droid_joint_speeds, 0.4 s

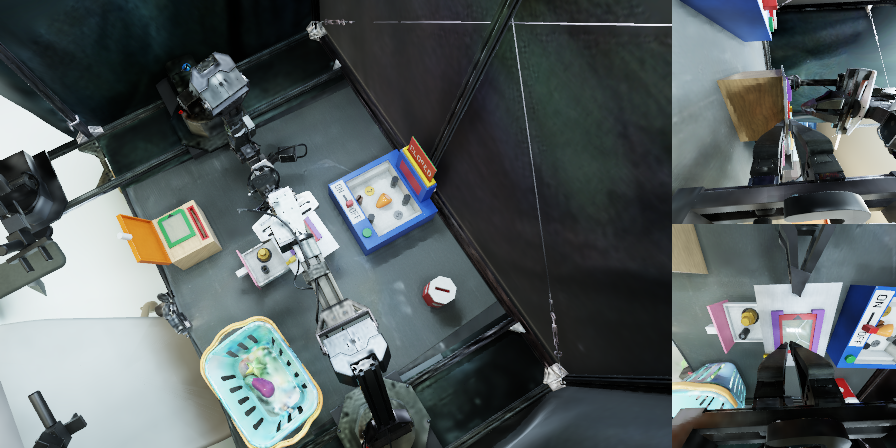R joints -5 27 -20 0 80 -8, 33 21 142, 0 3 -100, 100 7 0, 0. L joints 13 30 68 8 -100 -89, 44 97 95, 8 -100 0, 0 0 100, 4. Camera -33 -301 1193, 15 26 -95, 86 -50 0

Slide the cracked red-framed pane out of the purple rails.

[0.00, 0.41, -0.69, 0.00, 0.28, 0.00, 1.00, 0.00, 0.00, 0.00, 0.00, 0.00, 0.00, 1.00]
